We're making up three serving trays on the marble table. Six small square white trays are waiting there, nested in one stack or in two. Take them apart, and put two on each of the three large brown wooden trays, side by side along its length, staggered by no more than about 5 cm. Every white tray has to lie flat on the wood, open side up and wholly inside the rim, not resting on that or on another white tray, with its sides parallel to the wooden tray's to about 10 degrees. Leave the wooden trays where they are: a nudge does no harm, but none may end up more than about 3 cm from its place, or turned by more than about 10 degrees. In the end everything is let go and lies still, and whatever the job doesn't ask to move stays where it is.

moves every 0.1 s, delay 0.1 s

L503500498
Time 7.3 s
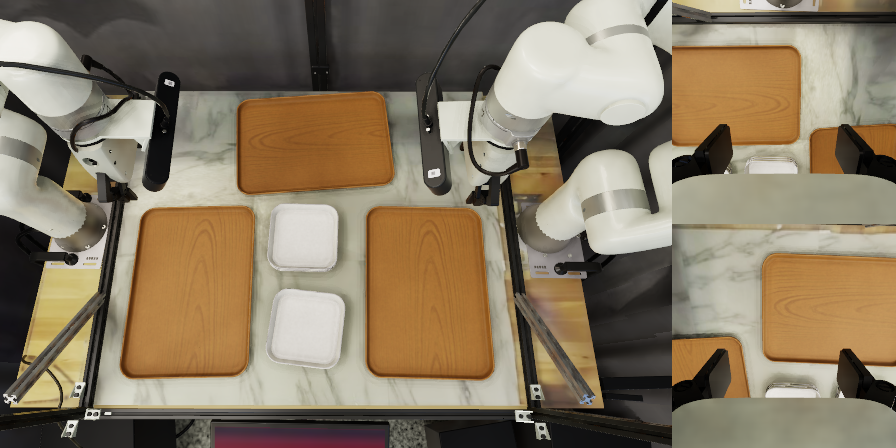C570 R556668330501600501501501400089 L414670333494600502499498600089

L511502494498502500500
L522504488495504500500
L533507482493504501500
L542511478492505501500
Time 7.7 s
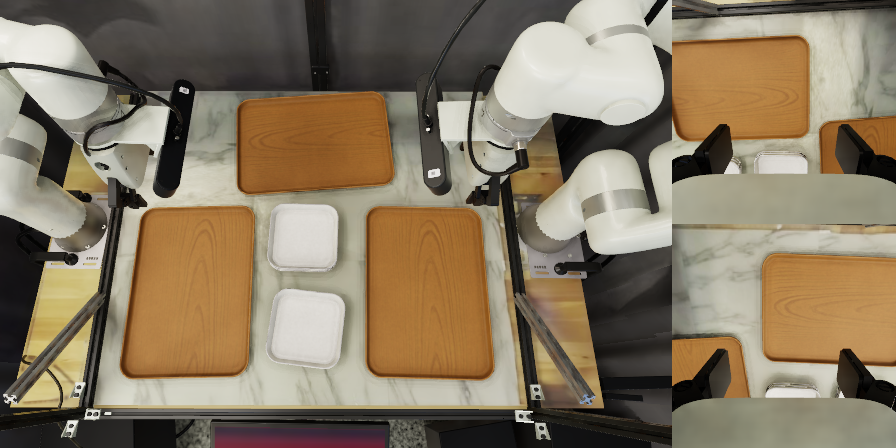C570 R556668330501600501501501400089 L421671329494600497503504600089

L550516474491505501500
L555522472490505501500
L558529471489504501500
L560536470489503502500
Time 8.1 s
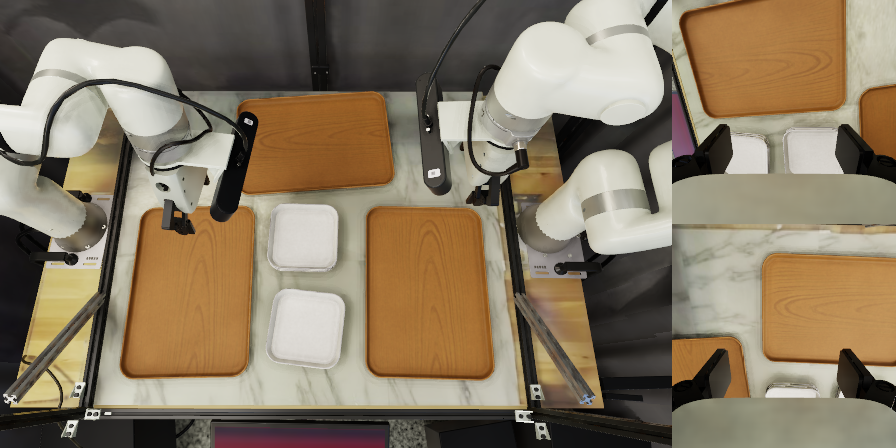C570 R556668330501600501501501400089 L439676319494599485510516598089

L560543471490502501500
L558549473491501501500
L552553476492500501500
L546555479493499501500
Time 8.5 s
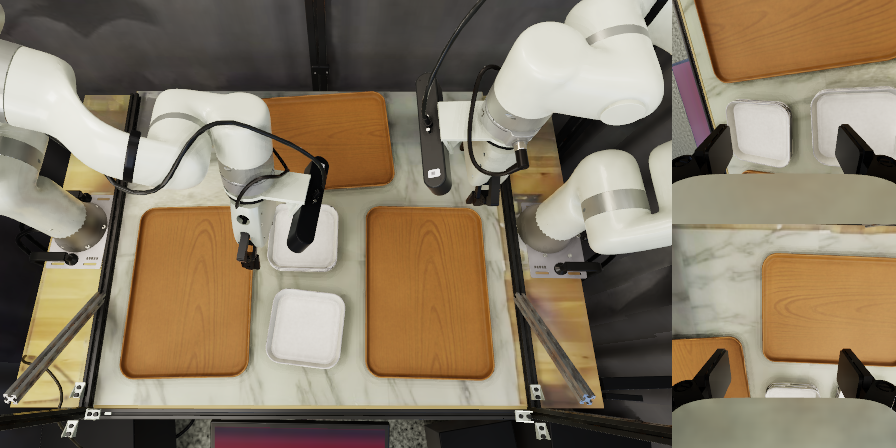C570 R556668330501600501501501400089 L467695305494594468514533593089

L539555483494499501500
L532552487495498501500
L524545490496498501500
L516534493
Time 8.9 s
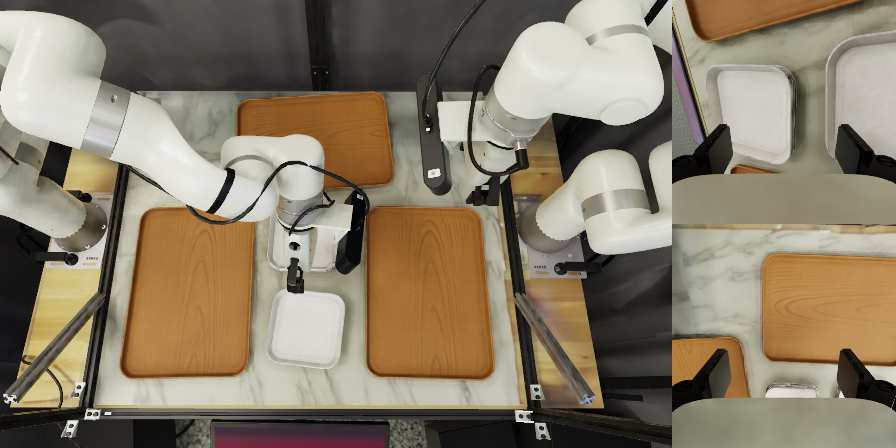C570 R556668330501600501501501400089 L483716298494591459511541590089

L510520496
L504508498
L502501499
hold
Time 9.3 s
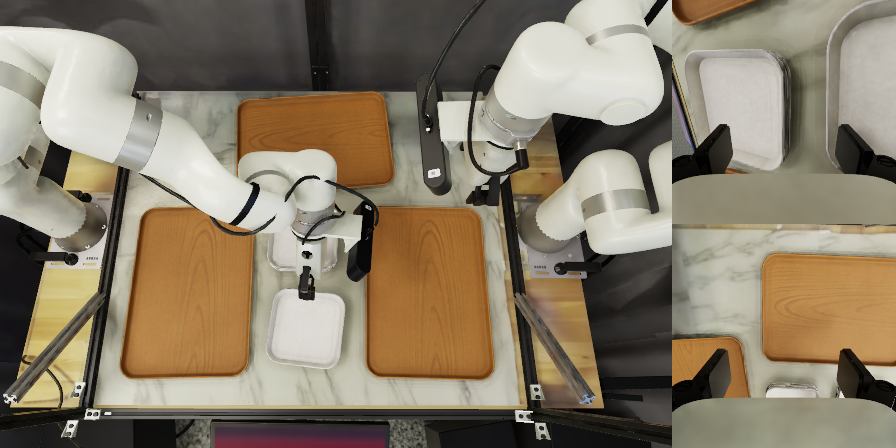C570 R556668330501600501501501400089 L486723297494591458511542590089

hold
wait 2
L500503498500499500460
L500506497500499500460
L498507497500500500460
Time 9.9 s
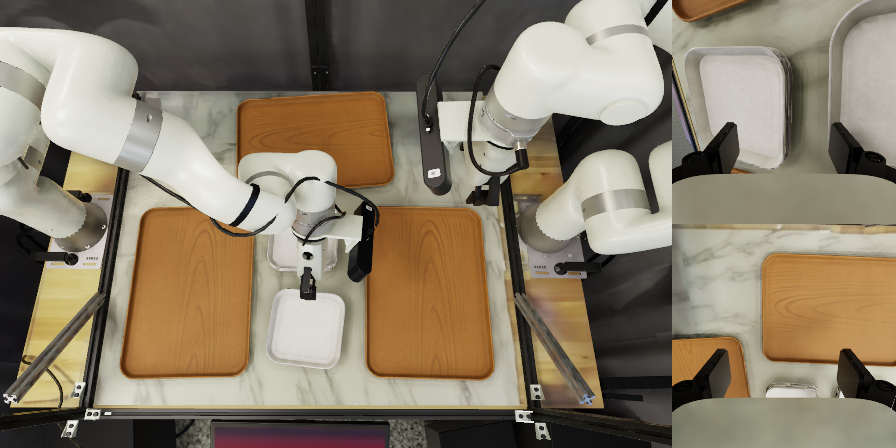C570 R556668330501600501501501400089 L487724296495591458510542590069

L499507497500501500464
L499506498500500500476
L500505498500500500488
L499504498
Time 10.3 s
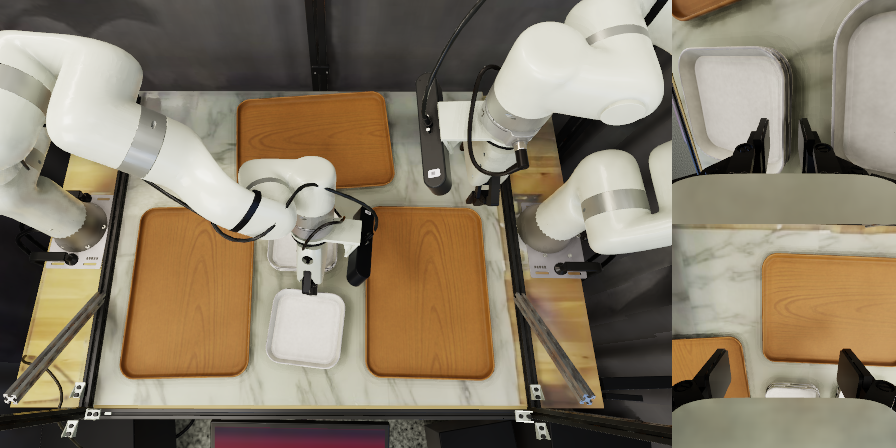C570 R556668330501600501501501400089 L487726295495591458511542590025

L500504498
L500504498
L500504498
L499503499
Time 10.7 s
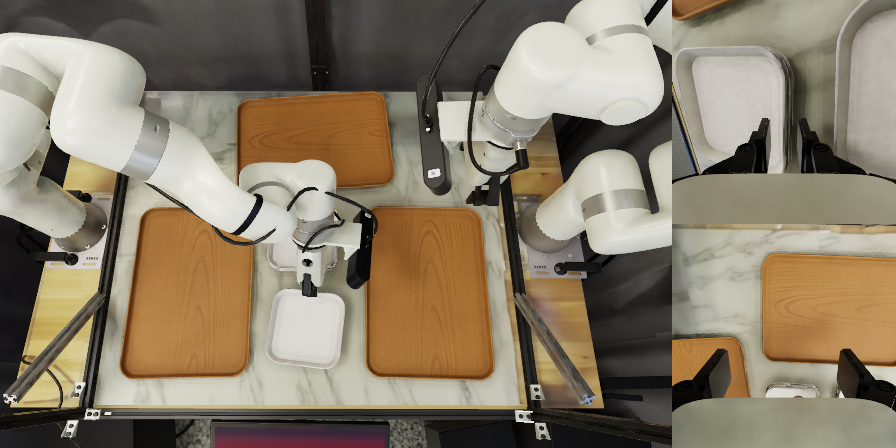C570 R556668330501600501501501400089 L487728294494591458511542590024

L499503499
L500503499
L500502499
L500502499
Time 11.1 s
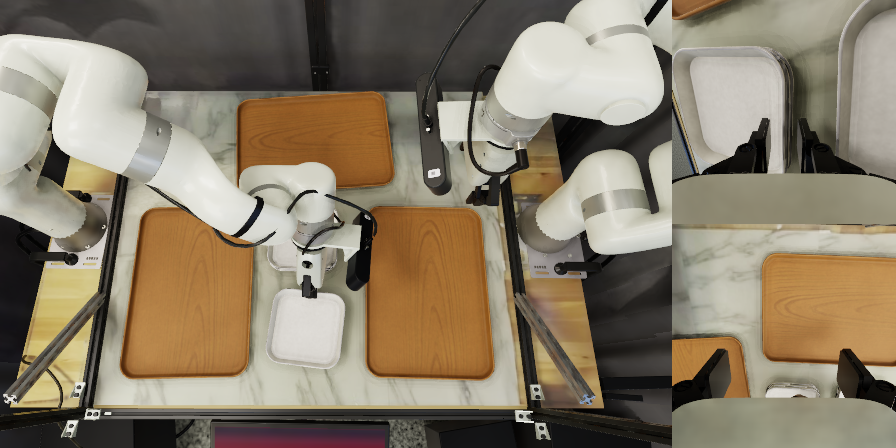C570 R556668330501600501501501400089 L486729294494591458511542590024

L500502499
L500503499
L500503499
L499502499
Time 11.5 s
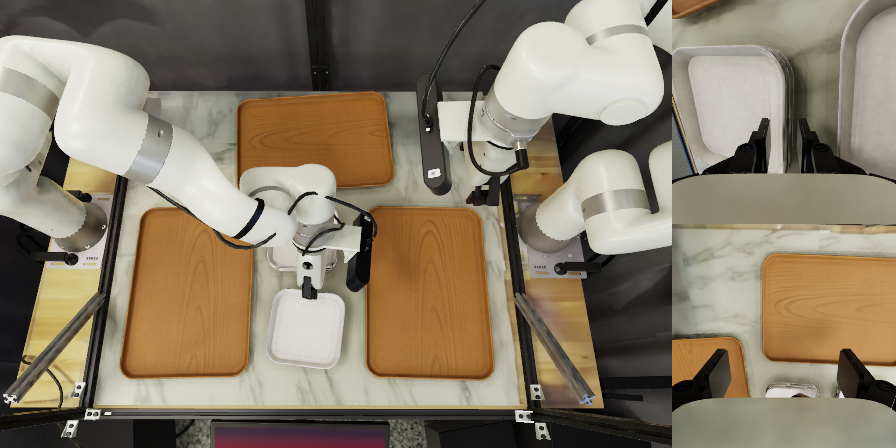C570 R556668330501600501501501400089 L486730294494591458511542590024

L500502499
L500502499
L500502499
hold
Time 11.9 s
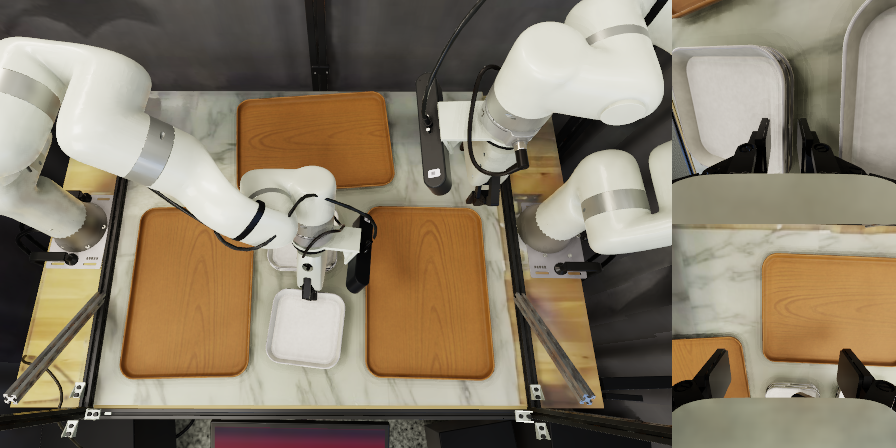C570 R556668330501600501501501400089 L486731293494591458511542590024

hold
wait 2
L500500500500500500476
L500500500500500500476
L500500500500500500486
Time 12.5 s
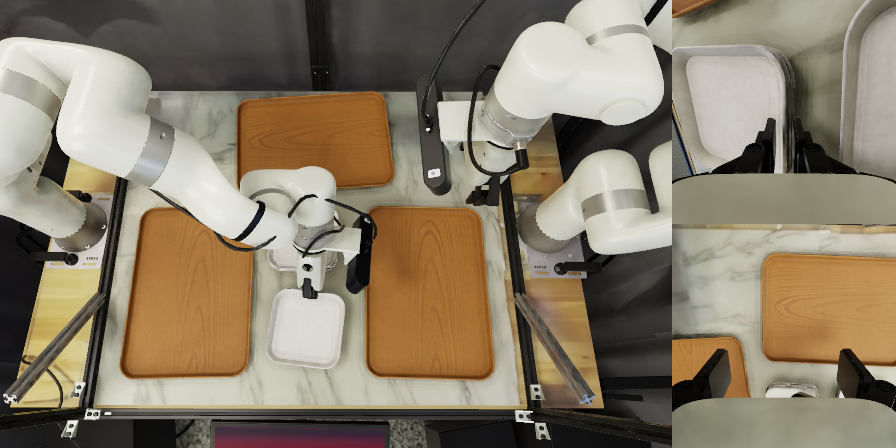C570 R556668330501600501501501400089 L486731293494591458511542590009

hold
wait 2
L500487500
L500474500
L488460495499508499498
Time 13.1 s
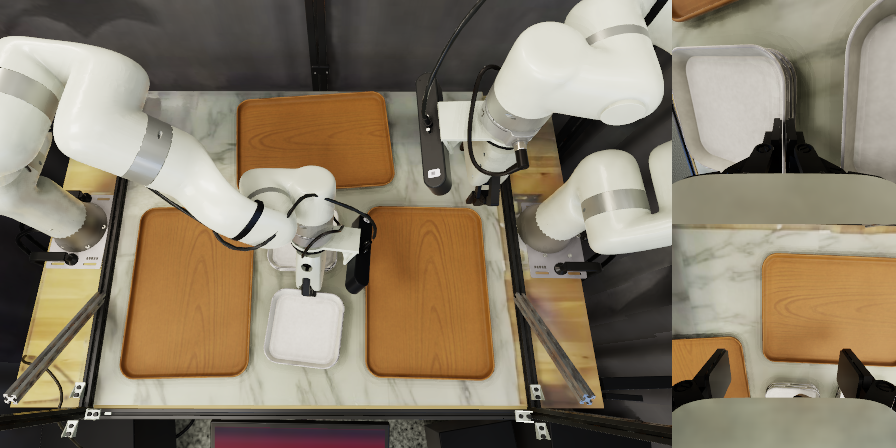C570 R556668330501600501501501400089 L486730293493591458510542590003

L474454490499516499498
L483471493500510499498
L497490498
hold
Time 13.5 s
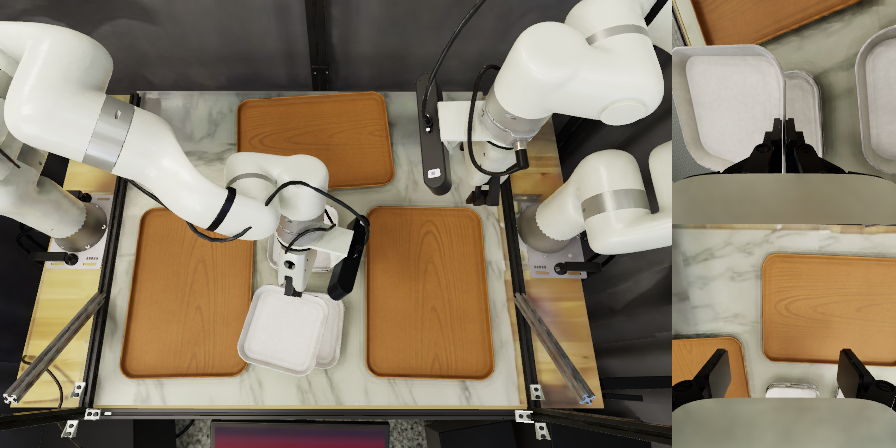C570 R556668330501600501501501400089 L479714290489590459524543587003

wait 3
L497502499500502500498
L489505494501509499498
L479509487502518499498
L470512482502526499498
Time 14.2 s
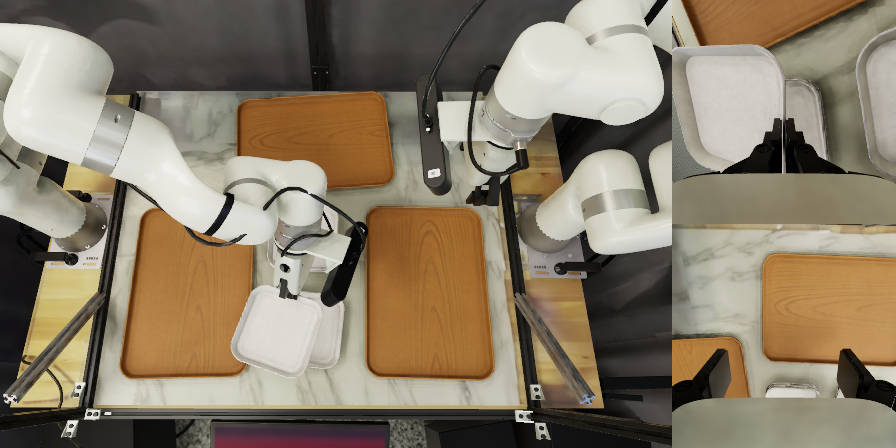C570 R556668330501600501501501400089 L477716289487591460529542586003

L464515481502532499498
L459517481502535500498
L457516483501537500498
L456516486500538501498
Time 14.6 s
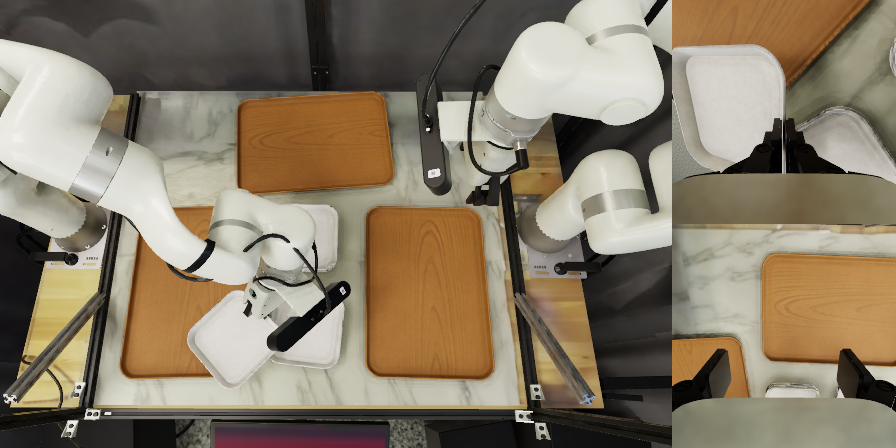C570 R556668330501600501501501400089 L463722282473592473566538564003

L458513490500536502498
L463511493500532503498
L469508495500527503498
L477506497499521502498
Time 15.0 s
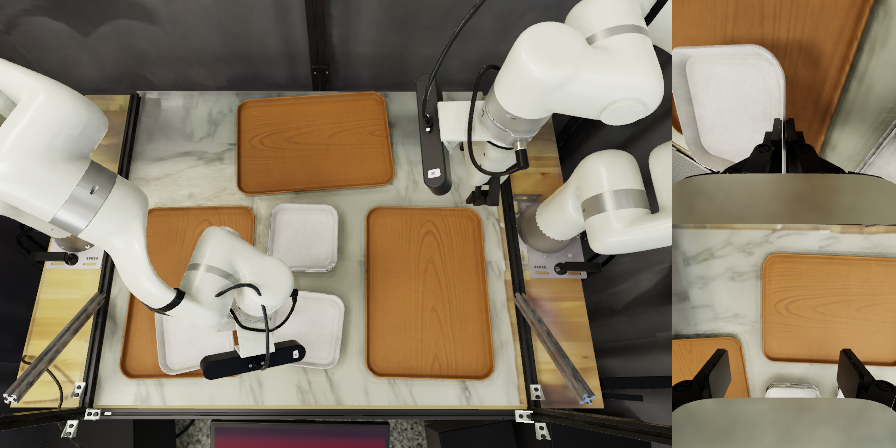C570 R556668330501600501501501400089 L444728277460591493590541516003

L486504499499512502498
L495501500500504501498
hold
hold
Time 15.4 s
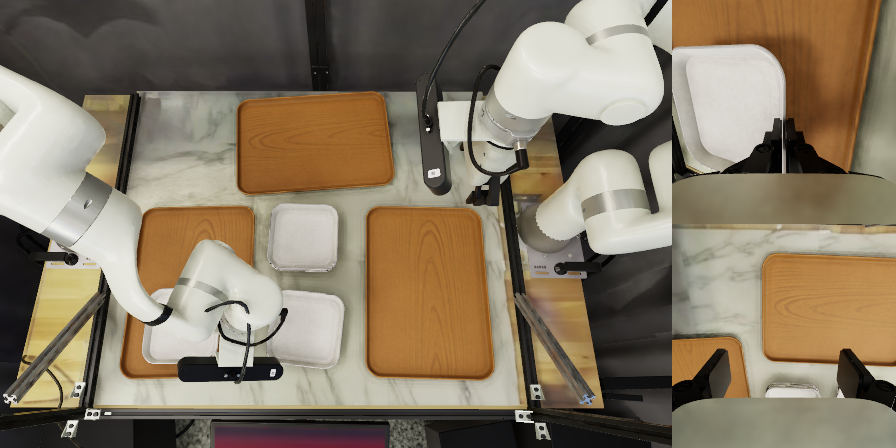C570 R556668330501600501501501400089 L439729277457590499590543501003

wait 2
L500506500
L500517499
L499519499
L498511500
L500503500
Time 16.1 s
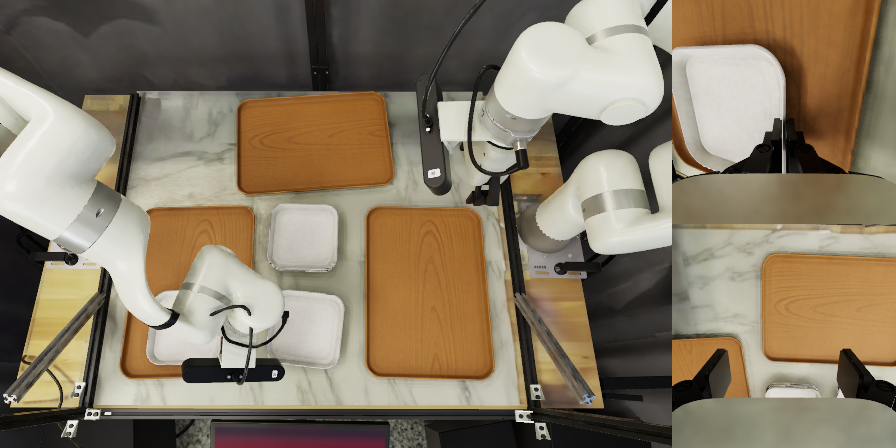C570 R556668330501600501501501400089 L439734276457590499590543501003

hold
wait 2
L500499500500500500521
L500499500500500500521
L504492500500500500517
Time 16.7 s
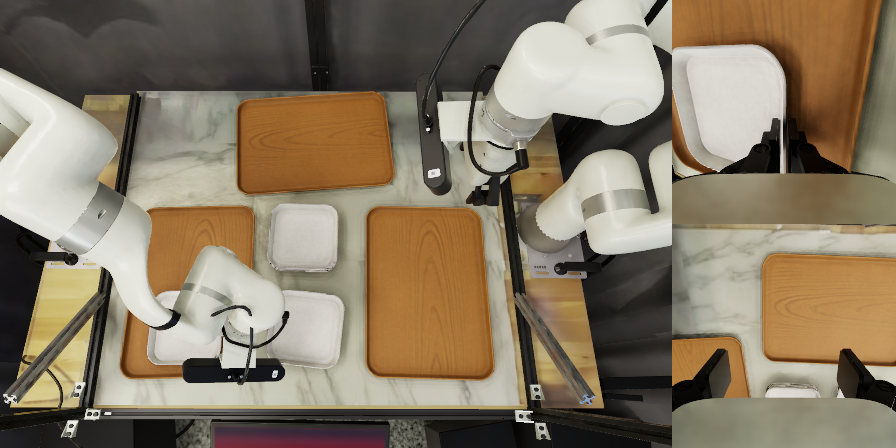C570 R556668330501600501501501400089 L439735276457590499590543501006

L507484500500500499505
L515469512500492499500
L518458525500484500500
L514472517499489499500
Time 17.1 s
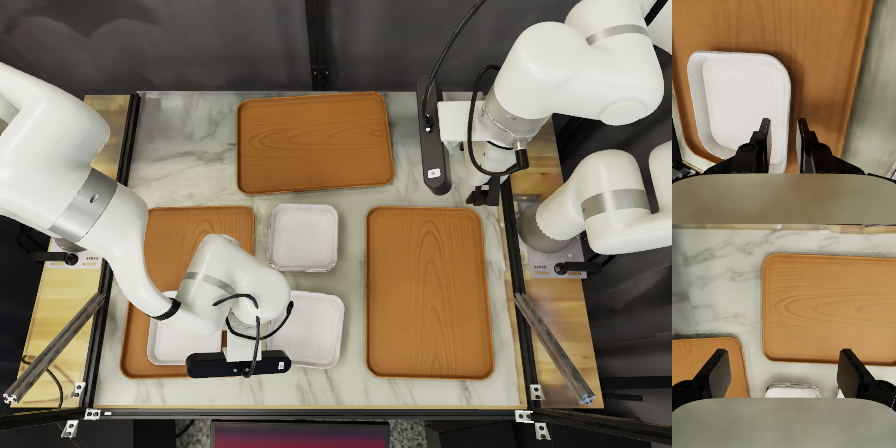C570 R556668330501600501501501400089 L442726280457590497590544509023

L505491504499497499500
hold
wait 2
L505501504500496499500
L520502517500484499500
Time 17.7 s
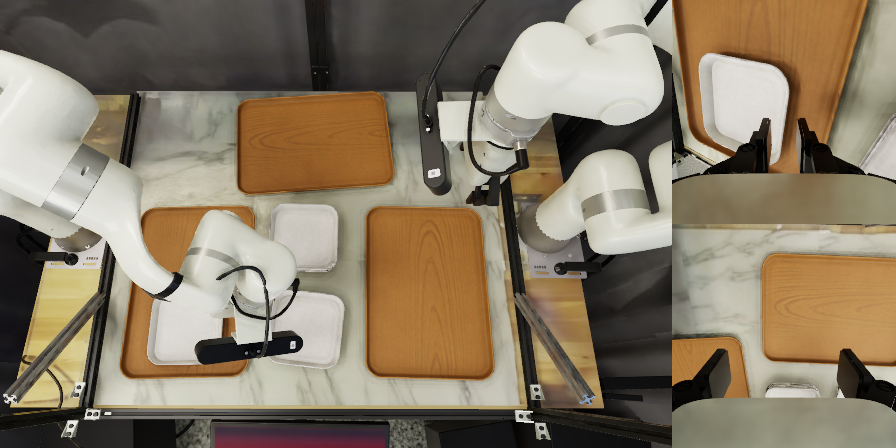C570 R556668330501600501501501400089 L445721283458590493589543514023

L538503536500469499500
L552505555501458499500
L557505573501451499500
L555505586500448499500
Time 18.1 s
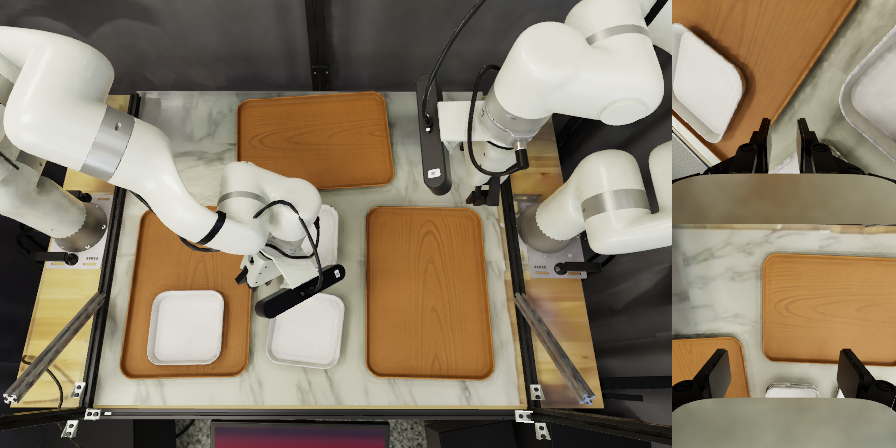C570 R556668330501600501501501400089 L459722297466591477576541551023

L546505592499449500500
L534504589499454501500
L522503573499465501500
L512502546499479500500
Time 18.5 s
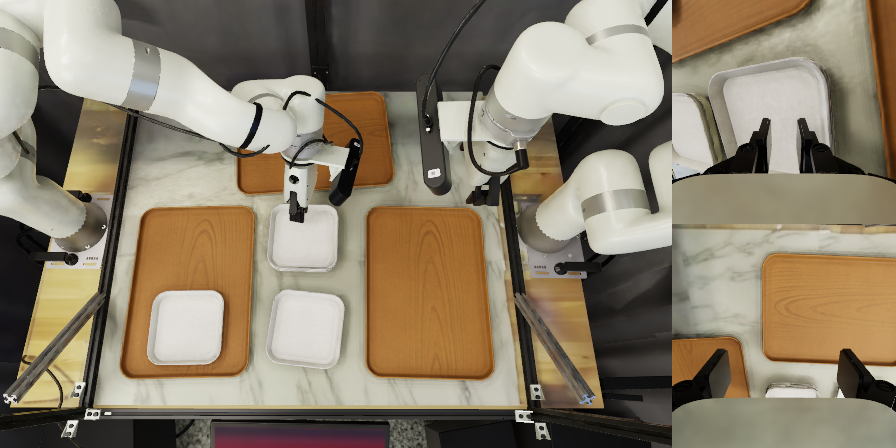C570 R556668330501600501501501400089 L480724337493591459514542590023

L504501518500493500500
L500500503
hold
hold
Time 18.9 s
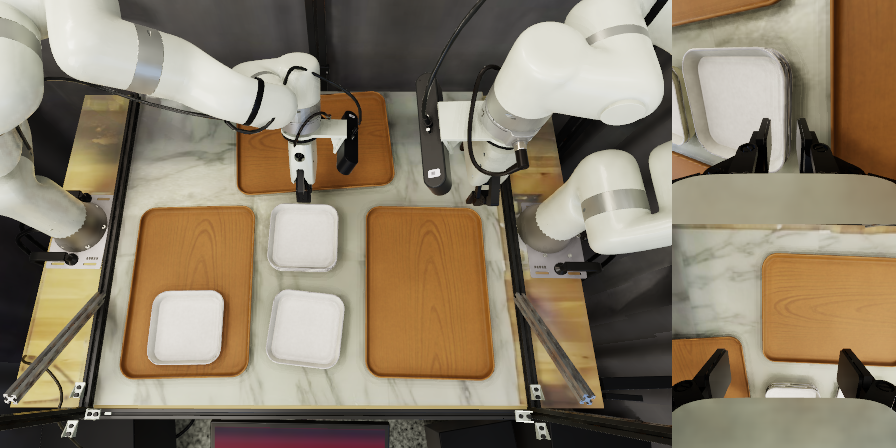C570 R556668330501600501501501400089 L482725346498591458503542591023

hold
L500507496
L500519491
L499523489
L498513494
L499503499
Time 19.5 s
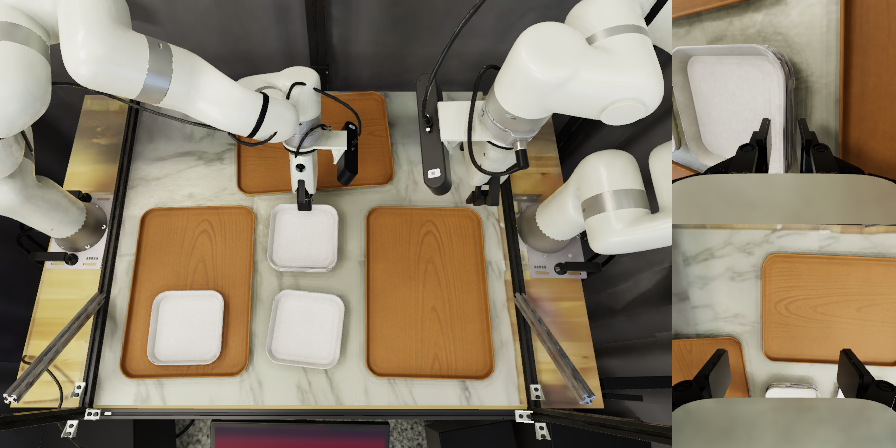C570 R556668330501600501501501400089 L482731343498591458503542591023

hold
hold
hold
L500500500499500500477
L500500500499500500477
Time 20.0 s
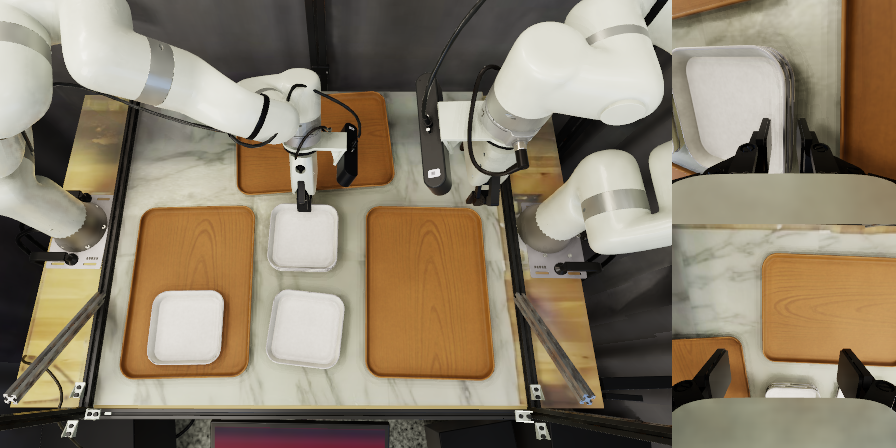C570 R556668330501600501501501400089 L482731342498591458503542591023

L500500500500499500487
hold
hold
hold
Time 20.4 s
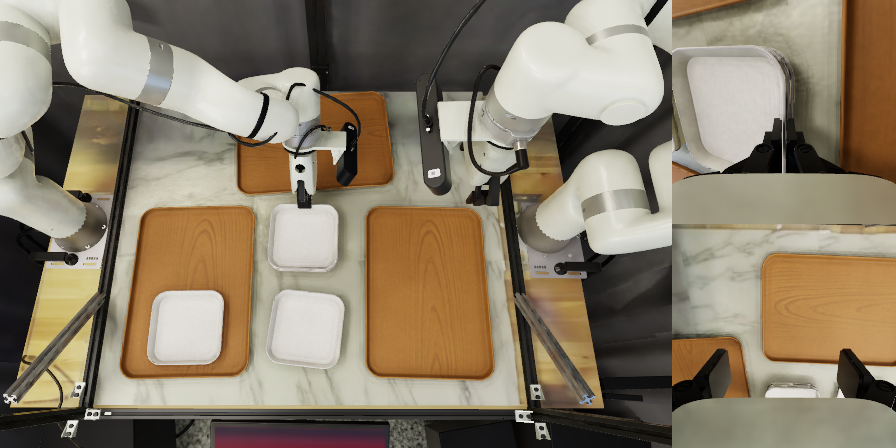C570 R556668330501600501501501400089 L482731343498590457503543590003

L501487500
L501474500
L498461516501492499498
L493455530501484499498
L495471521500490499498
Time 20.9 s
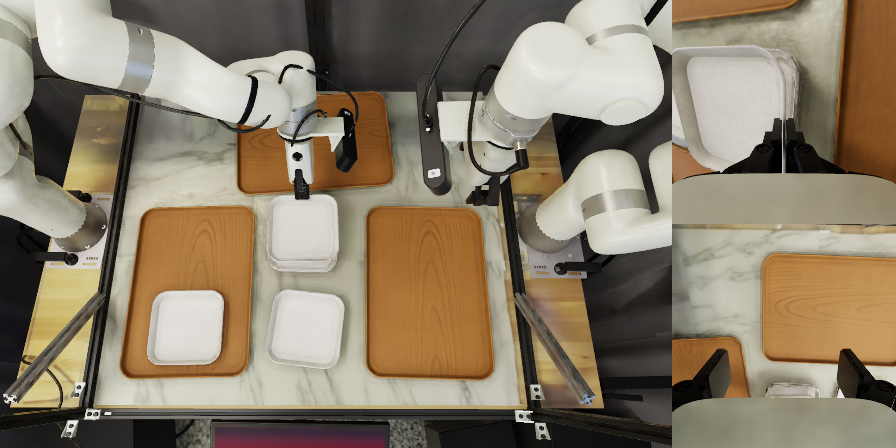C570 R556668330501600501501501400089 L481720346501591458494542590003

L499491505
hold
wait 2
L499503512
L496511544501501500498
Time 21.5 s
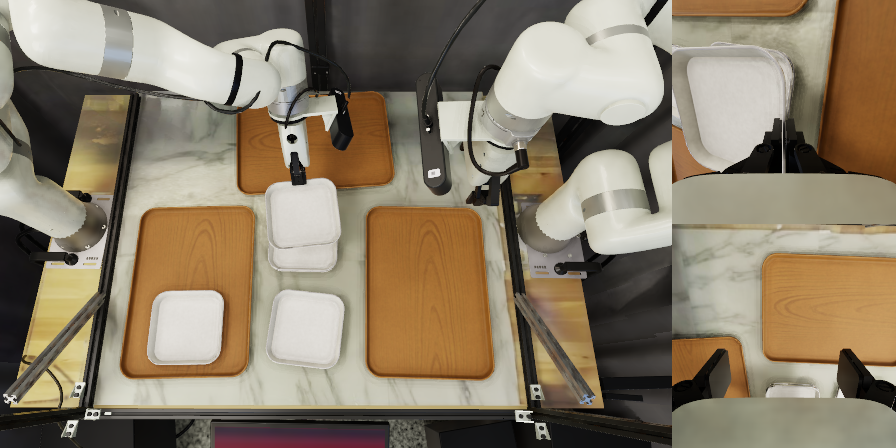C570 R556668330501600501501501400089 L480715351504590458490543590003

L488520582
L477527603500501500498
L466529605
L463526588
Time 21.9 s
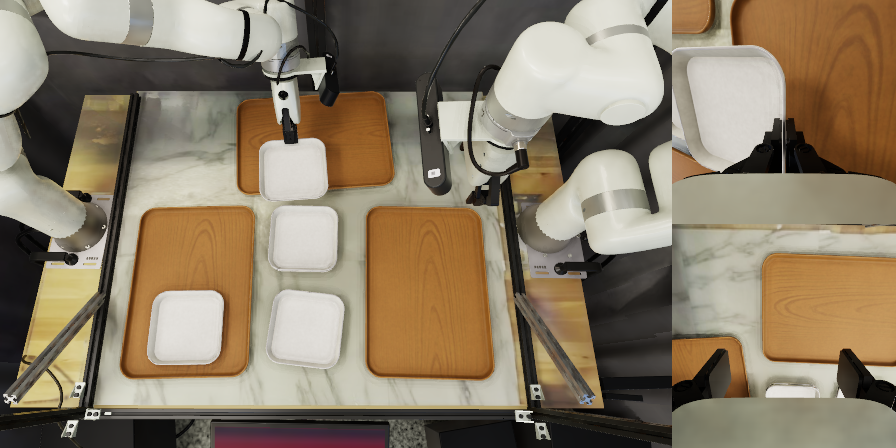C570 R556668330501600501501501400089 L472723385503591458494542591003

L473518555
L490507521
L499501504
hold
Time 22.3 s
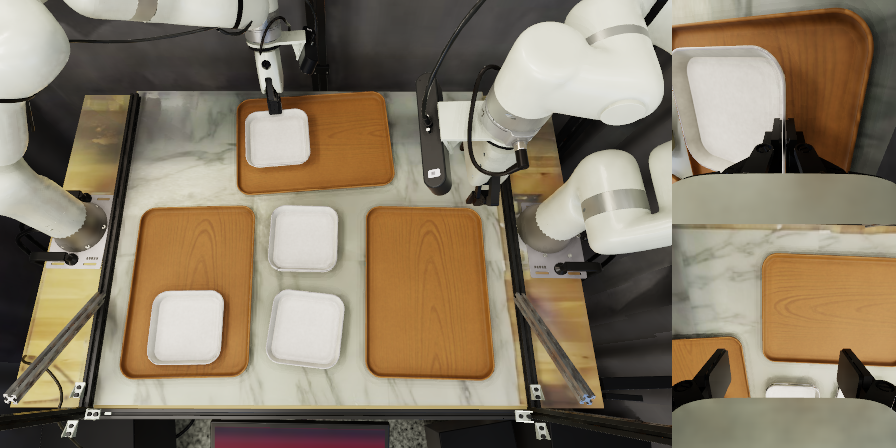C570 R556668330501600501501501400089 L463730404504591458492542590003

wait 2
L500505500500501500498
L500516500
L500520500
L499511499
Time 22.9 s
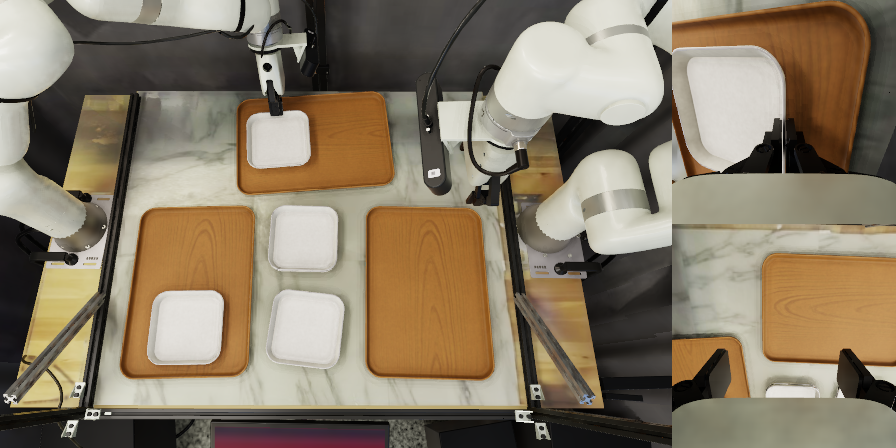C570 R556668330501600501501501400089 L464732405504591459494542591003

L500503500
hold
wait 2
L500499500499500500521
L500499500499500500521
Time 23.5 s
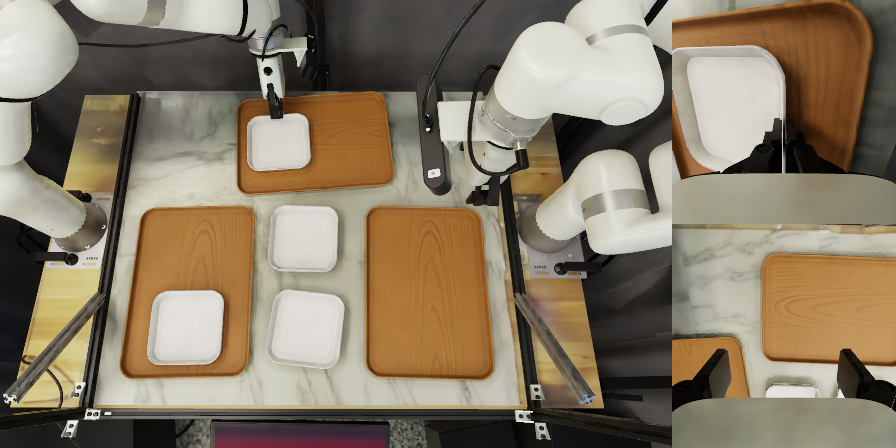C570 R556668330501600501501501400089 L463735404503591458493542590005

L500492504500500500517
L499485507500500500505
L504470492501508500500
L509458474501516500500
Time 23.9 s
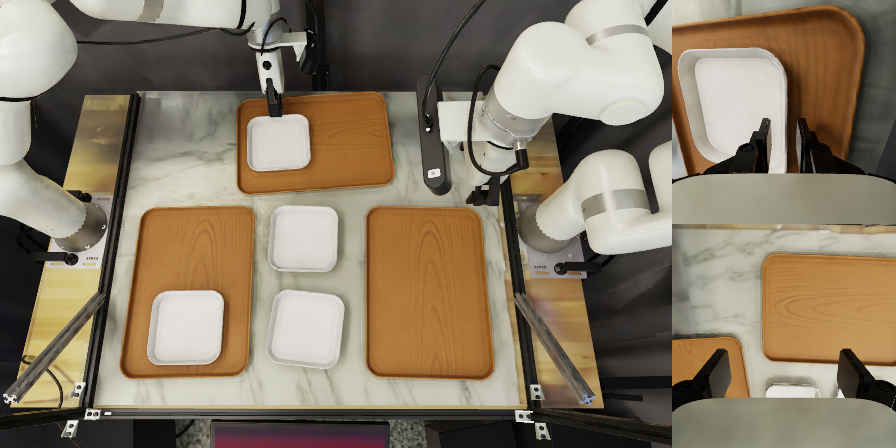C570 R556668330501600501501501400089 L463730404501590457495543590023

L509471481501510499500
L504490498
hold
hold
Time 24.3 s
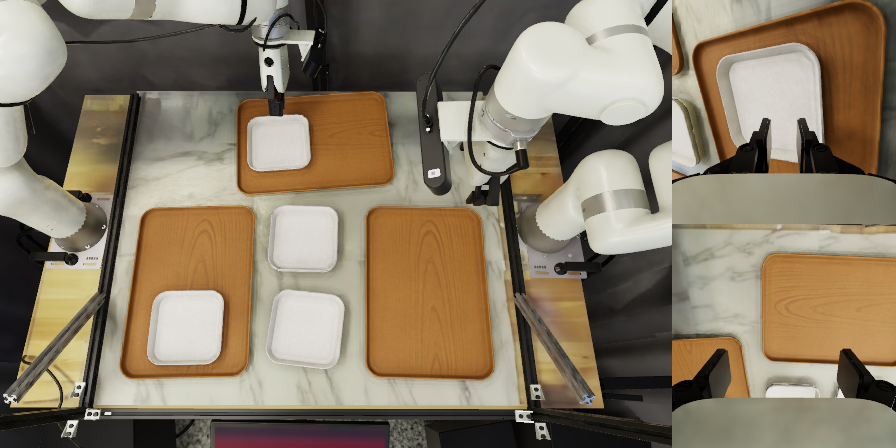C570 R556668330501600501501501400089 L465721399497591458506542590023

hold
L506502489
L522505459
L535508422500499499500
L535510399
L524511395499499501500
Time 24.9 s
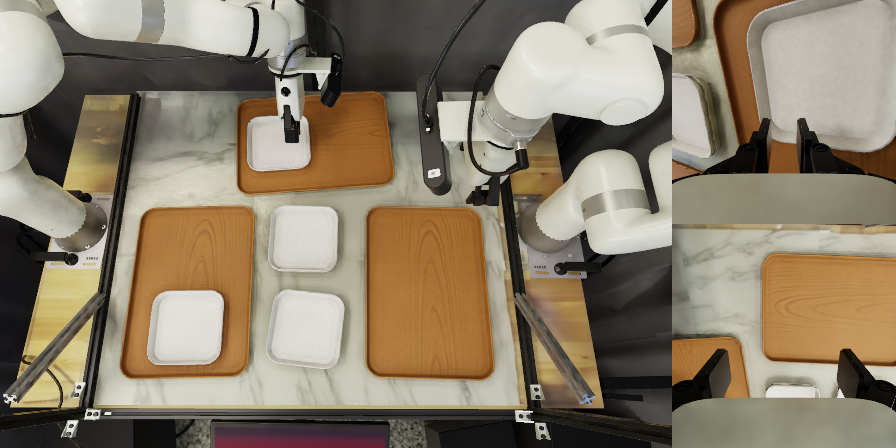C570 R556668330501600501501501400089 L475723382499591458504542591023

L513510410499498501500
L503506443
L498502477
L499500496
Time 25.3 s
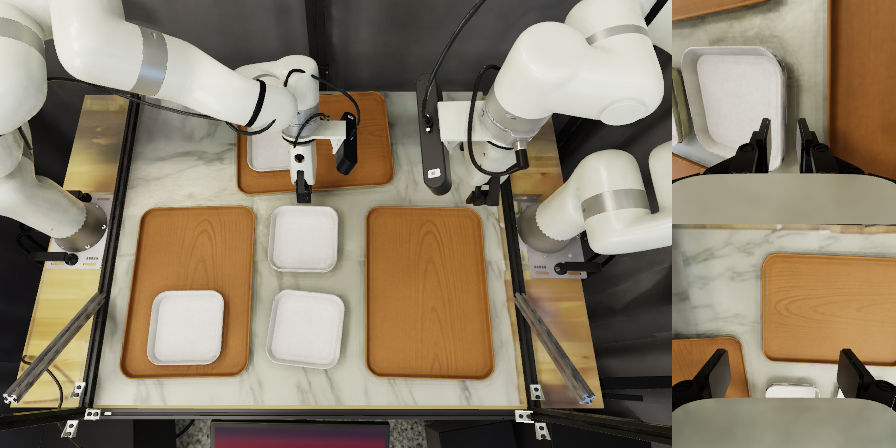C570 R556668330501600501501501400089 L482727346499590457502543590023

hold
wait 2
L500507497
L500519491
L498523489
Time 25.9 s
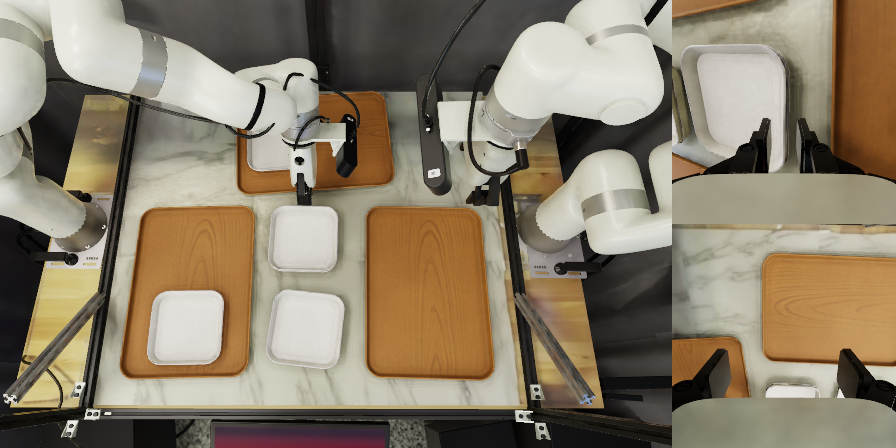C570 R556668330501600501501501400089 L483728345500591458502542591023

L497514494
L499504499
hold
hold
